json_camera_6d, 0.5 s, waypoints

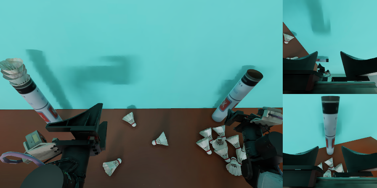R 415 79 600, 25 -77 59, 97 21 -14, 87. L -112 62 387, -3 -76 65, 5 -65 -76, 86. Camera 703, 4 -64 -77
{"right": {"position": [0.415, 0.079, 0.600], "rotation": [0.018, -0.607, -0.794, 0.968, 0.209, -0.137], "gripper": 0.087}, "left": {"position": [-0.112, 0.062, 0.387], "rotation": [-0.998, -0.015, -0.058, 0.054, -0.646, -0.762], "gripper": 0.086}}

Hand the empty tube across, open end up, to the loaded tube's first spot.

{"right": {"position": [0.415, 0.082, 0.595], "rotation": [0.022, -0.615, -0.788, 0.966, 0.215, -0.141], "gripper": 0.087}, "left": {"position": [-0.112, 0.062, 0.387], "rotation": [-0.998, -0.013, -0.057, 0.052, -0.645, -0.763], "gripper": 0.087}}
